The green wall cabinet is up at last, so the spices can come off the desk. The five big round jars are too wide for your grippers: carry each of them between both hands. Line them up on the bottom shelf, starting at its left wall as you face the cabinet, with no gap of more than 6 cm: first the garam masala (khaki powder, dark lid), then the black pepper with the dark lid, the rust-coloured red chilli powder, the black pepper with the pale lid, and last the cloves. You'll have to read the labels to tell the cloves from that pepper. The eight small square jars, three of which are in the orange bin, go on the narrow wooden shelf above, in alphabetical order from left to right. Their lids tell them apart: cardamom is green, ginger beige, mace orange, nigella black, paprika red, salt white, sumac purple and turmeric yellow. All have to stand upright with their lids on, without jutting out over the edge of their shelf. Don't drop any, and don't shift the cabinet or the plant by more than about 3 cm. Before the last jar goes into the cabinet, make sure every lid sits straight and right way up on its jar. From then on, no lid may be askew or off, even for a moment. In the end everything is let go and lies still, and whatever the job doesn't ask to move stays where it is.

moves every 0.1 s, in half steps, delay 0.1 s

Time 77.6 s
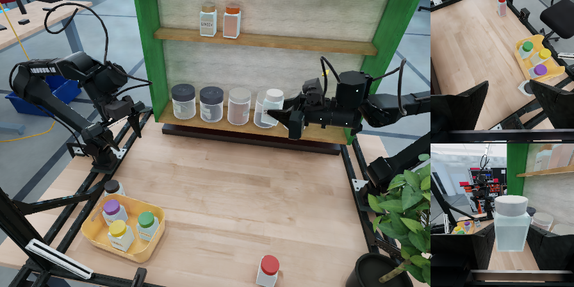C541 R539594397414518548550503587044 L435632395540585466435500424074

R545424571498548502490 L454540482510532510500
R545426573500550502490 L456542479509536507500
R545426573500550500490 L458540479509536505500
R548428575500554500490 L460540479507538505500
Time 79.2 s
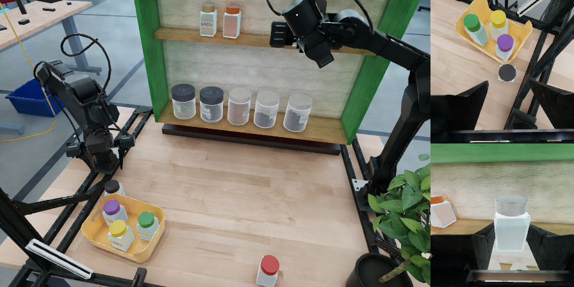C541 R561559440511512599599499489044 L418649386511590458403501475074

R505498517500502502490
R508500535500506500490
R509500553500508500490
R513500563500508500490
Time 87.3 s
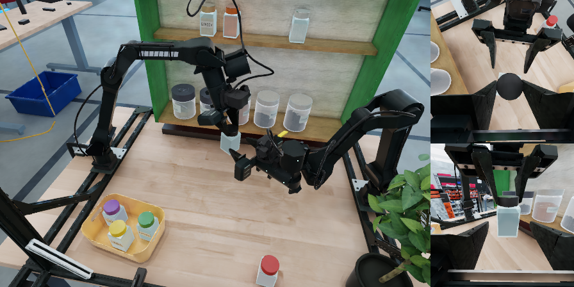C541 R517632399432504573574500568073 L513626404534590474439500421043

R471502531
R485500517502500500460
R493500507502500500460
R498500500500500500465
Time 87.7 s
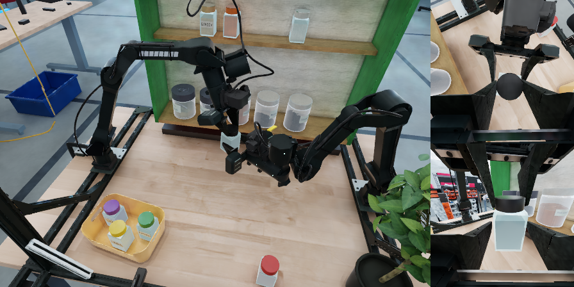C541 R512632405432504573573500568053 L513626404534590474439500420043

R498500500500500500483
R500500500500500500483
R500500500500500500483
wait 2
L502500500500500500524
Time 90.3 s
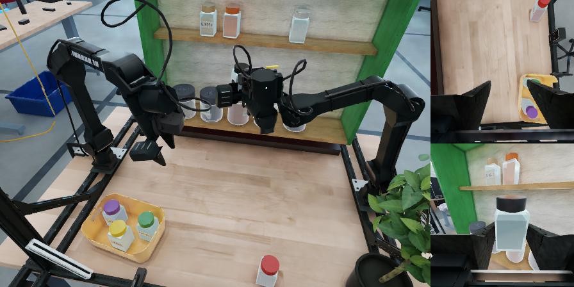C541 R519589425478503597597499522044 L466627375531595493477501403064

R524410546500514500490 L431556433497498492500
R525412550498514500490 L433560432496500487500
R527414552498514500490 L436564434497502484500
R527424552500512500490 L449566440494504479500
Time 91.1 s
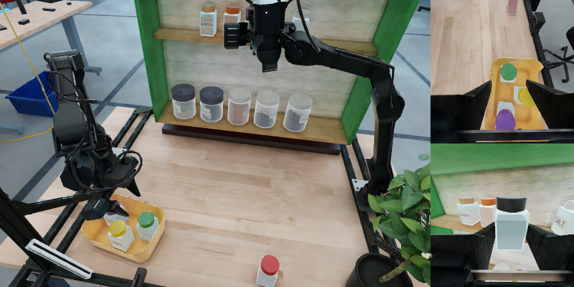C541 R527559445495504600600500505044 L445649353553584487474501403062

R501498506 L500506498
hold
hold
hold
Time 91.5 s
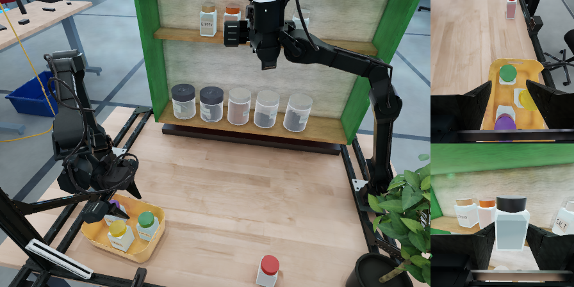C541 R528559446495504600600499505044 L445651352556581486473501404062

hold
R505500517500502500490
R510502535500506500490
R514504554500508502490
R513504561500508500490
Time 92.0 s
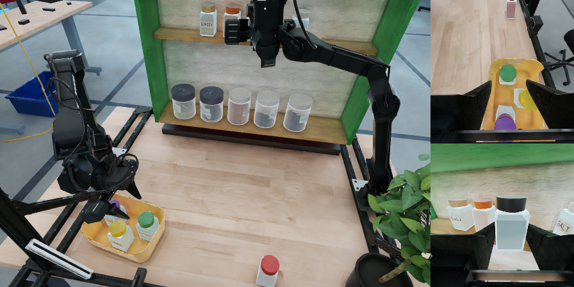C541 R529559451498504600600500502044 L445651352556582486473501404062

R509506553500508500490
R505510542
R500514522
R498516511
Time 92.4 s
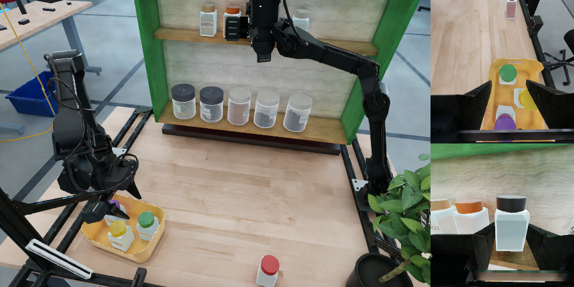C541 R531561461502504600600500498044 L445651352556582486473501404062

R498512502500502500514
R500506500500502500512
R502500502500500500509
hold
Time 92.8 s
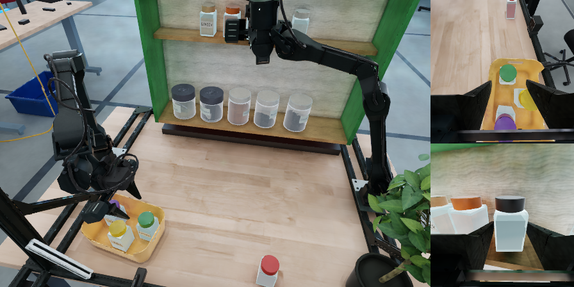C541 R531563461502504600600500498054 L445651352556582486473501404062

hold
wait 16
R499500484 L513498496498498498500
R498498468 L525498494497494496500
R496500456500496500500 L537514490497490496500
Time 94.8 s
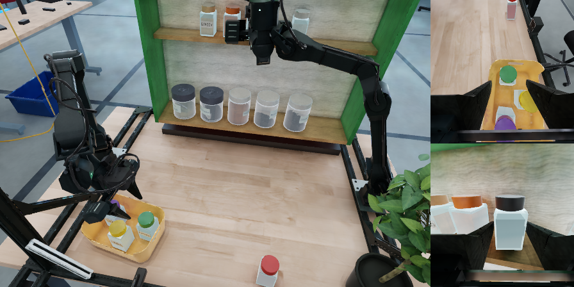C541 R530563460502504600600499498055 L447651352557581486475501403062

R500500453500494500500 L540530487498486498500
R506508442498476498500 L529544491500490500500
R510516427496460499500 L515546493500494502500
R523530413493448497507 L506538497
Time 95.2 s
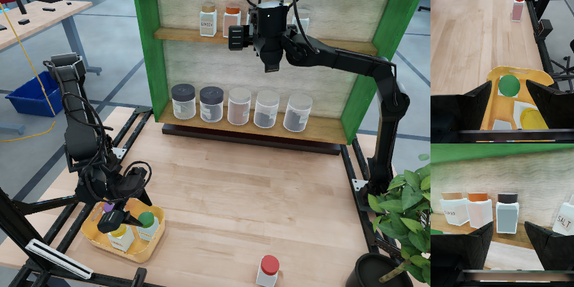C541 R531564449491505599600498509055 L453657350558580489481500402062

R532542407491446495507 L504528499502498502500
R545552409493448495512 L504516499502500502465
R550554412493452497509 L502508500502500502465
R552562416495454497510 L502502498500500500477
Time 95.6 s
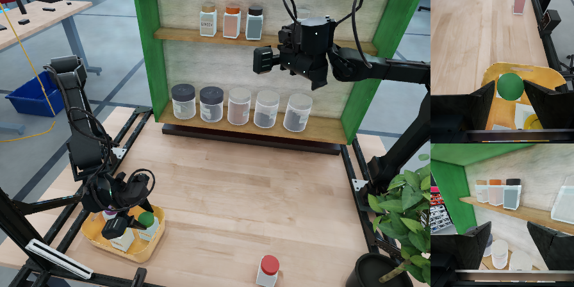C541 R539572430456512589590498544066 L453662349557581490482501402047

R555560419495456497506 L500500498500500500484
R555564421495456497500 L500502500500500500484
R556564423497458496500 L500500500500500500484
R555560430498462498500
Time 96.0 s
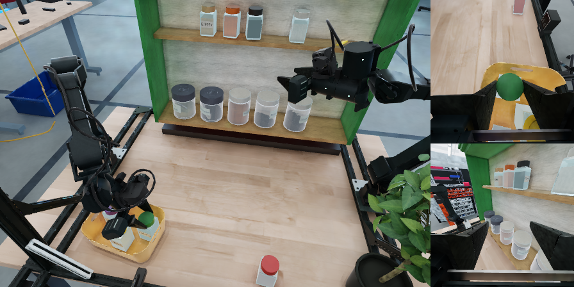C541 R551583414432516572572499569074 L453662349557581490482501402043

R550556436498464498500
R536542453500472498500
R525530467500482498500
R514514485500492500500
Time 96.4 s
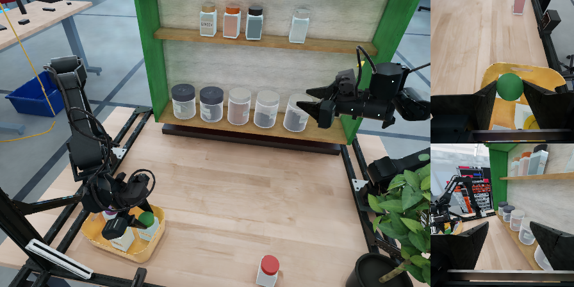C541 R561593403418518554555500583074 L453662349557581490482501402043

R505504495
hold
hold
hold
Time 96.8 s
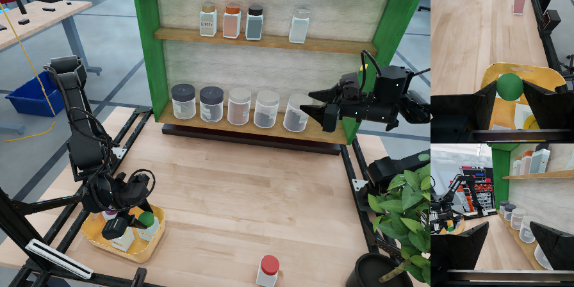C541 R562594402417518553554500584074 L453662349557581490482501402043

hold
L500488500
L500474500
L502454500497494505490
L502440502495488509490
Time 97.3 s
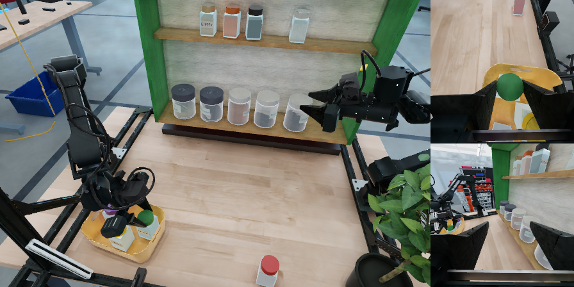C541 R562594402417518553554499584074 L453659349557582491482501402043

L503430506494482513490
L506426511493478516490
L514420520493474516490
L521416527493472516490
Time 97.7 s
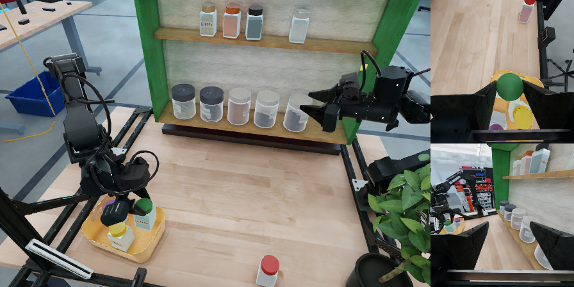C541 R562594402417518553554500584074 L454645351550587495495497400043

L533424539492470514490
L541434550494468513490
L556452563495468509490
L565464572497466505490
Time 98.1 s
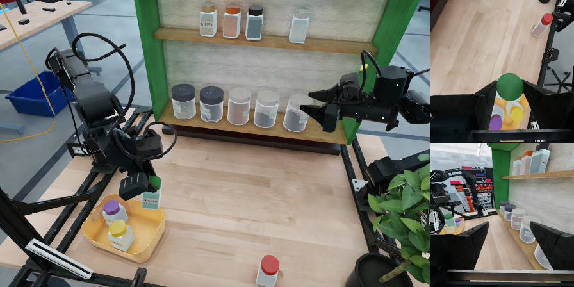C541 R562594402417518553554500584074 L462631359542591501518493402043

L574484576498468500490
L576498576500472498490
L578514576499476496490
L576520574501476496490
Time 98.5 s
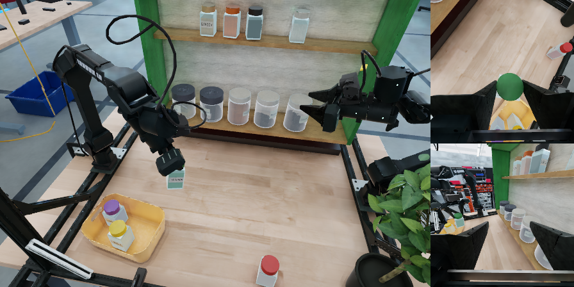C541 R562594402417518553554500584074 L477629374540591509539492408043

L576530572503478495490
L576536572505478493490
L575542570505480493490
L573546568507480493490
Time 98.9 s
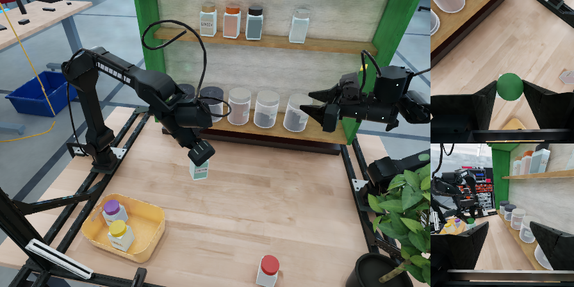C541 R562594402417518553554500584074 L492636388541590517552493415043

L570552565509480492490
L570556561511480492490
L565562558511480494490
L562566554513482494490
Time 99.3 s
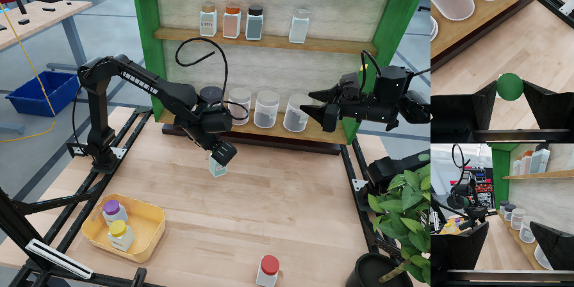C541 R562594402417518553554500584074 L506648401542586528563495422043

L543564537515484495490
L528556523515486495490
L514538508508492497490
L505528505
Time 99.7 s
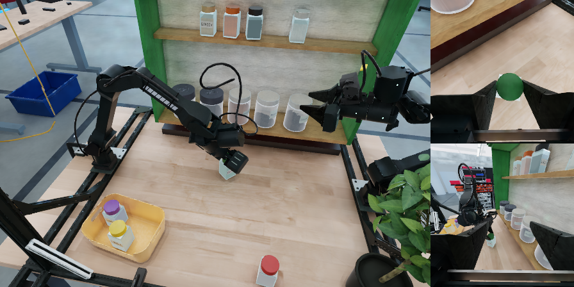C541 R562594402417518553554500584074 L514660408541582541570501429043

L502512502500500498534
L500506500500500500534
L500500500500500500526
L500498500502500500507
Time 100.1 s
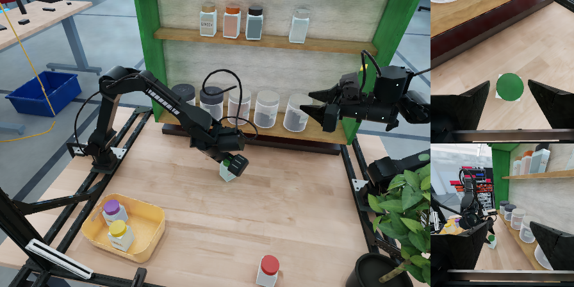C541 R562594402417518553554500584074 L514663408541581541571500429072

hold
hold
hold
hold
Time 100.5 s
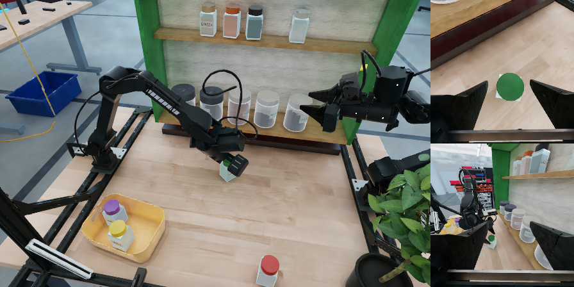C541 R562594402417518553554500584074 L514663408541581542571501429076

L504508499510506488500
L507516503523512478500
L506522501531514470500
L506520501535514466500
L504516501532510464500
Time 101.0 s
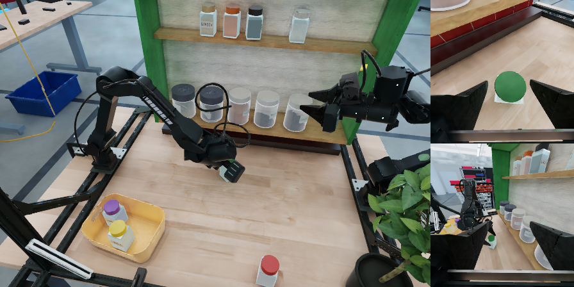C541 R562594402417518553554500584074 L515666409557566549565501424076

L502516500529510467500
L500514500525506469500
L498512498523504470500
L496510499519504470500
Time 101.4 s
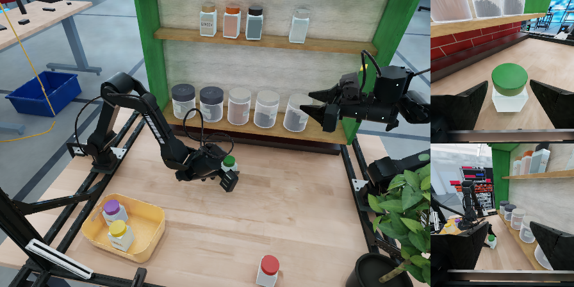C541 R562594402417518553554500584074 L516669409573541555560502420076

L494510499517504471500
L494506499516502475500
L494506499514500477500
L496504499508500486460
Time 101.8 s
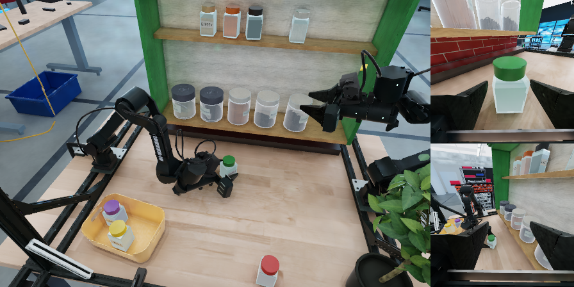C541 R562594402417518553554500584074 L516671409580519557558500418076

L496502501503500495460
L498500498500500500463
L498500500500500500482
L500500500500500500483
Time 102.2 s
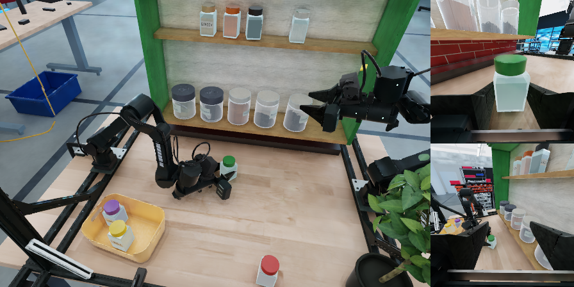C541 R562594402417518553554500584074 L515671408581514557557501418044

L500502500500500500483
hold
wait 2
R494508489500492498500 L500488500
R488516480500484498500 L500474500
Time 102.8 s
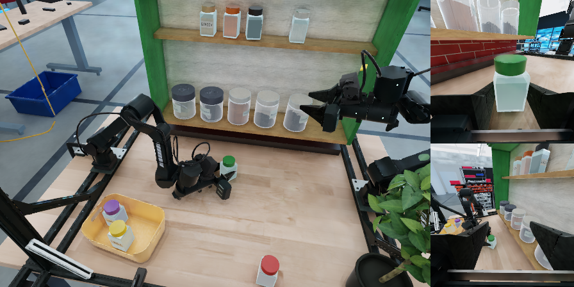C541 R562594401417518552553500585074 L515671408581514557557501418044

R479532461499472496500 L497446505502494500490
R475542450499464496500 L492424510504486501490
R474548442501460494500 L483406517505482503490
R474550442501460494500 L477396522504480501490
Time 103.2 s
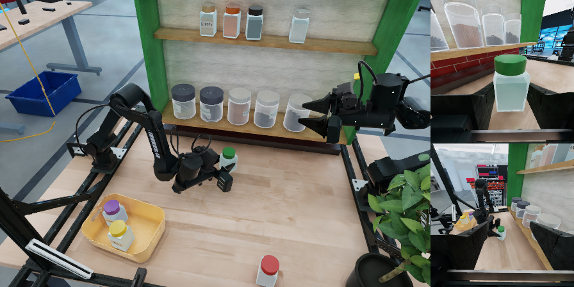C541 R558601393408520534535500594074 L514660410578514562562503422044

R475548439501460496500 L472390527504482501490
R476548441501460496500 L469392532504482501490
R475550437501458496500 L468396536504484501490
R475550437501460496500 L466398538504484501490
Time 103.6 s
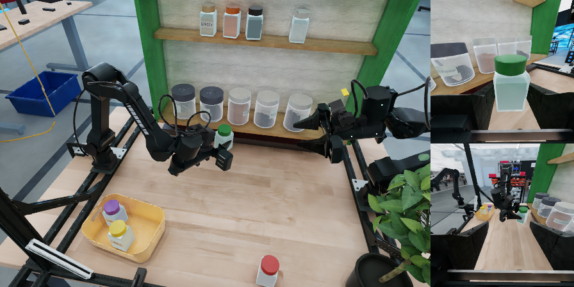C541 R554610381403523508508500600074 L509638415569512571571506430044

R477552437501460496500 L463400541504484501490
R476552435502460498500 L461400541502484502490
R476552433502458498500 L459402542502484502490
R476554431502458498500 L459402542502484502490
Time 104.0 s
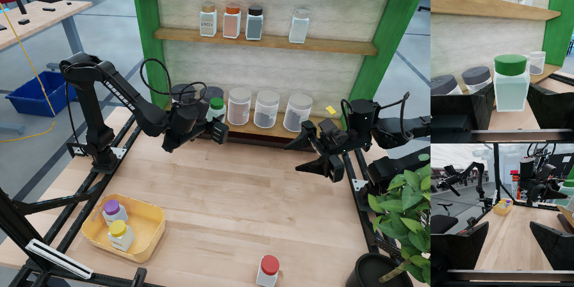C541 R549620369405525480480500598074 L503618423561511579578509438044

R475558429502456500500 L457402544502484500490
R475560425502454500500 L455402546502486500490
R475562425500452500500 L455404546502486500490
R474562423500450502500 L455404546502486500490
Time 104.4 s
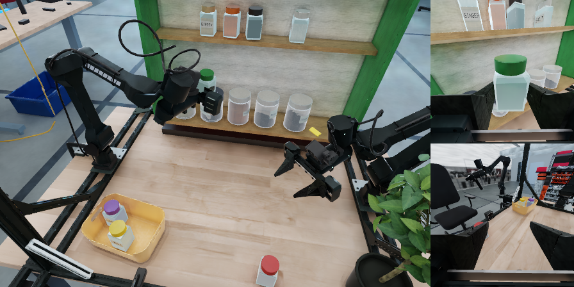C541 R544632355416525452451500587074 L495598432552510585584510447044

R477564425501450504500 L454406549502484498490
R477562425499450504500 L452406549500484498490
R477562427497448505500 L452408551500484498490
R479562428495446505500 L450408553499484494490
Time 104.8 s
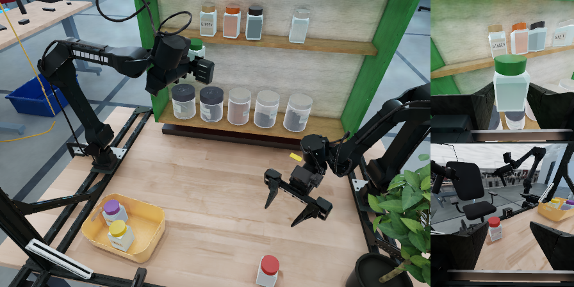C541 R540644340437522426424500565074 L486579442542509590590511457044

R484554442495452505500 L455418555498482490490
R488546453493458505500 L459426554498480490490
R493532469494468503500 L475452545498482490490
R495524481494478503500 L486472535498486488490
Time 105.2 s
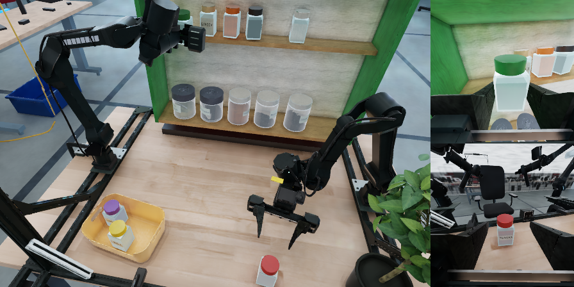C541 R537654329463516409407500538074 L478564453531508595595505469044

R498514490498490500500 L495492517499492494490
R499504496 L499496504
hold
hold
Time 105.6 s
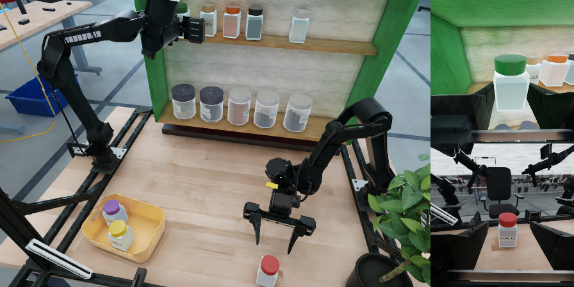C541 R536656327469514406405501531074 L477562457526507596596501474044

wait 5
L507500519496502501490
L514500536494502501490
L516502554494498501490
L513502565494496501490
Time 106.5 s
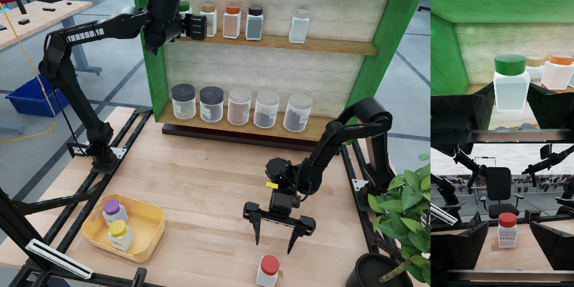C541 R536656327469514406405500531074 L479562462527510596596500473044

L506506560496496501490
L504510546498496500490
L504514524
L502516510
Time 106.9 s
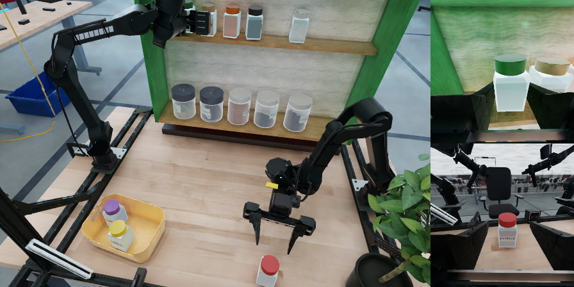C541 R536656327469514406405500531074 L480563473523513596597500477044

L500512502500500502514
L498506502500500502512
L500502500500500500510
hold
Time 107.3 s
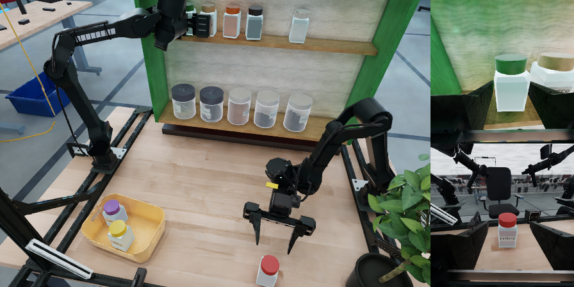C541 R536656327469514406405500531074 L480565473523513596597500477055

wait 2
R499512494500496500500 L496500487
R496524490 L493498471
R491538481500492500500 L491496459500500502500
R490546475498490500500 L488496457
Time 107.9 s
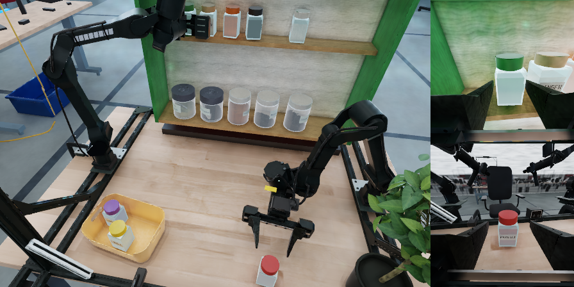C541 R536659326471514405404500529074 L479565469523513596597501477055

R490544467498490500500 L490502455501504506500
R490538465500492500500 L492510453502510510500
R491526471 L495526446502522512500
R492518479 L494536440501532508500
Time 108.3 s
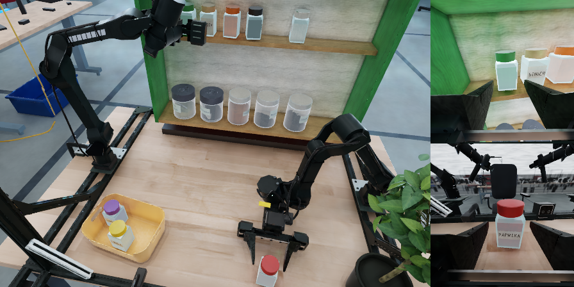C541 R534667320477514404403500523074 L477566460527513595596506472055

R496508489500498502460 L492548430503548504513
R497504494500498500460 L491562424502560500513
R498502500500500500465 L490570419502568498514
R500502500500500500482 L491572414499572496508
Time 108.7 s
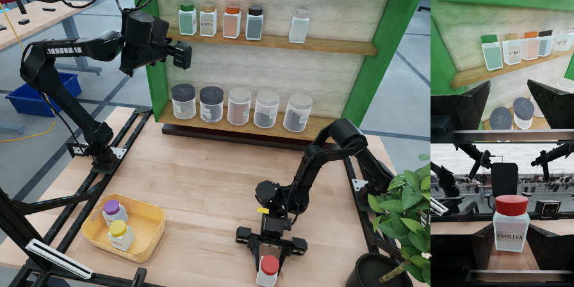C541 R533669317478514403402500522045 L475576445558513580580508441068

R500500500500500500482 L493568416497570496505
R500500500500500500482 L496564419495568497500
L501556425494560501500
L505552426492554503500
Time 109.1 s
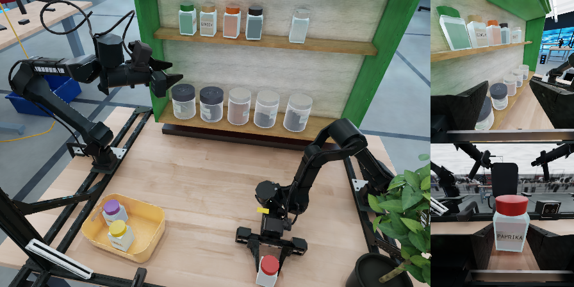C541 R533669317478514403402500522045 L473590429589514544544504410074

L506536444493538505500
L506524462495526505500
L503510483498512502500
L501504494
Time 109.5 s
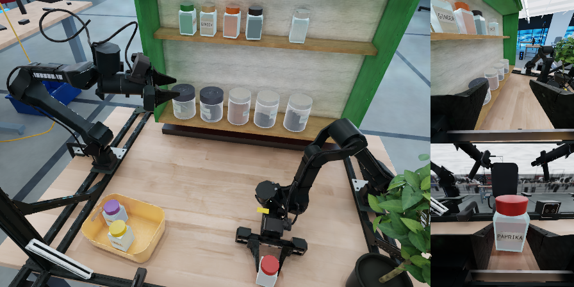C541 R533669317478514403402500522045 L474597419596518521521500402074

hold
hold
hold
R500488500 L499506492499506504500
R500478500 L497510484499512506500
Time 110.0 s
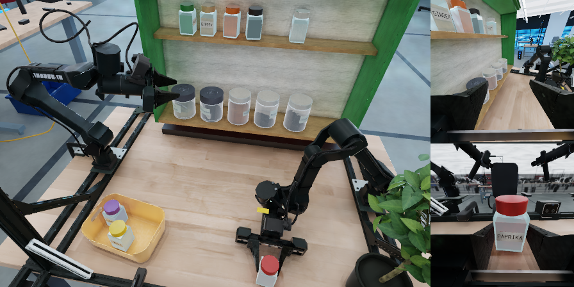C541 R533669317478514403402500522045 L474597418596519520520500402074

R499456506502518498490 L495518470500520510500
R498440513504534497490 L491524461500526514500
R495418529506552497490 L488532453501532518500
R496402545506560497490 L485534448501536520500
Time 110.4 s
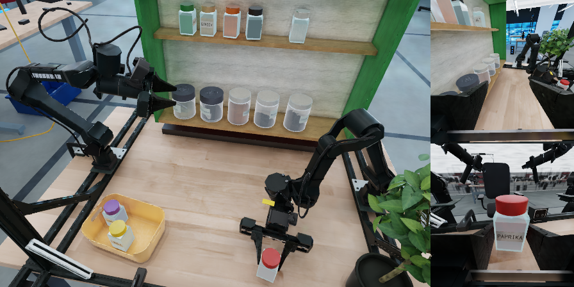C541 R533660319464517408407501537045 L472601412596527505505501400074

R498400559503560495490 L483536448501538520500
R498402569501558496490 L481536449503538518500
R499406575499554496490 L479536449505536515500
R500410579499554496490 L477536449505536515500
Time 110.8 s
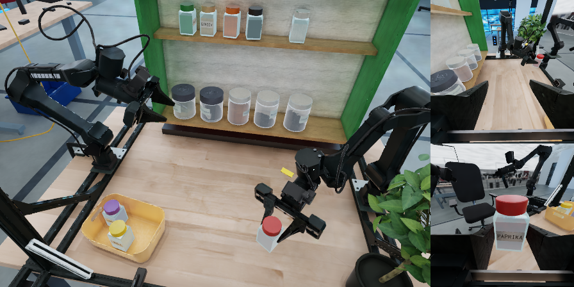C541 R532641331431522431429500571045 L468608402590540481479501402074

R502412583500552498490 L475536452507536515500
R504414582500550498490 L473538452507536515500
R505416586498548498490 L473538452507536515500
R505416586498548500490 L471538450509536515500
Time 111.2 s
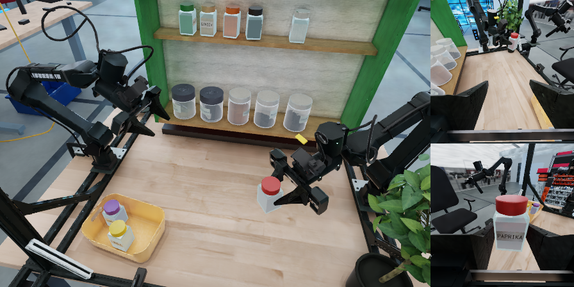C541 R532624347412525460458500591045 L462614392579548462456501410074

R506420590498548500490 L471536450508536513500
R508420590498548500490 L469536453508536513500
R508420592498546500490 L469536453508536511500
R510420592498546502490 L467536453510536510500
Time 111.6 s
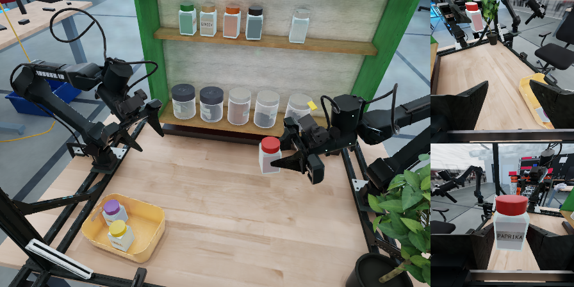C541 R532608364404525491490500600045 L456621383563557447435501424074

R512424593498548502490 L467538453512536508500
R512426593498548502490 L467540453512536508500
R513426595498548502490 L465538453510536508500
R513428595499548504490 L465538451512536508500
